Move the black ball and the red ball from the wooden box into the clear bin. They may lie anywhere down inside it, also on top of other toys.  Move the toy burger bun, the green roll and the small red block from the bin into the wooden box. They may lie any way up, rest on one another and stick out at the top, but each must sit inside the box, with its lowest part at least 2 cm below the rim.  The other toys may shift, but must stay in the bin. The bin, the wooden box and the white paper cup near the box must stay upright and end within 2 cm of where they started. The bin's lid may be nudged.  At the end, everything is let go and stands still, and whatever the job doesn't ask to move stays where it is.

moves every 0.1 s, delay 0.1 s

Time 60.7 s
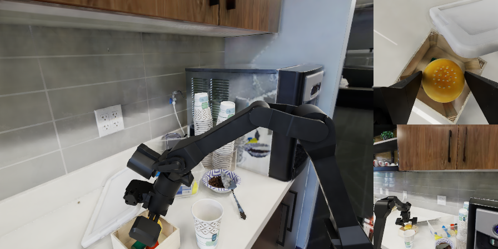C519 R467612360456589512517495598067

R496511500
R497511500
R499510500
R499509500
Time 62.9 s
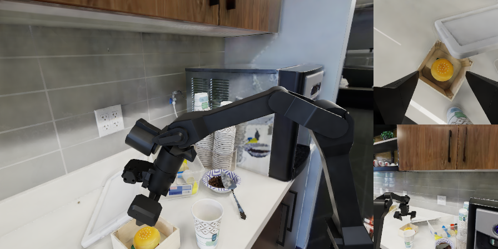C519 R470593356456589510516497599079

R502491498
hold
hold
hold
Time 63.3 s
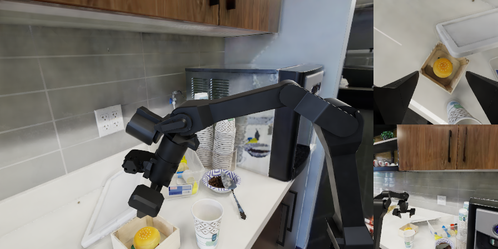C519 R471588355456589510516497599079

hold
hold
hold
hold
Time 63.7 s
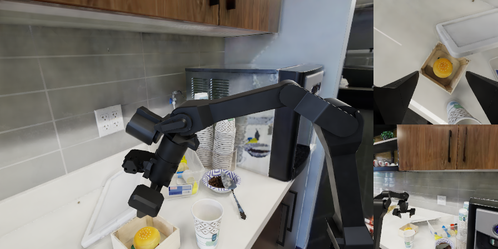C519 R471588355456589510516497599079

hold
hold
hold
hold
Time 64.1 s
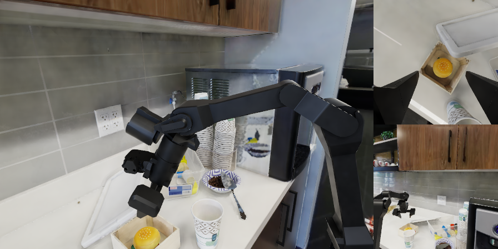C519 R471588355456589510516497599079

hold
hold
hold
hold
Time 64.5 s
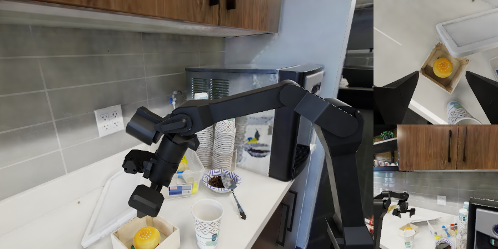C519 R471588355456589510516497599079

done
